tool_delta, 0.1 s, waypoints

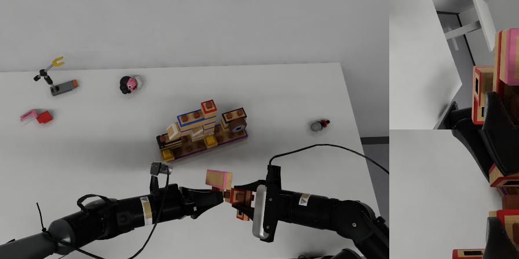R 97 654 155, -75 59 30, 13 -32 94, 31. L 41 646 155, 94 23 24, 30 -89 -35, 31. Camera 853, 0 90 43, 100 -1 0

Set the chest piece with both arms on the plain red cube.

R500500500501500500488 L500498500501500500489
